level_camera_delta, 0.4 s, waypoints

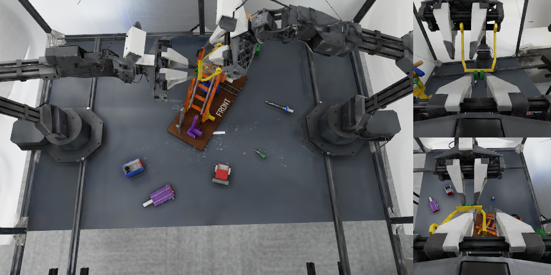R -1 568 386, -79 61 7, 5 -6 100, 28. L -43 600 359, 99 14 -2, -3 6 -100, 18. Camera 968, -1 95 30, 100 1 0

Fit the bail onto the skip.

R501500500500499500472 L500500500500500500482
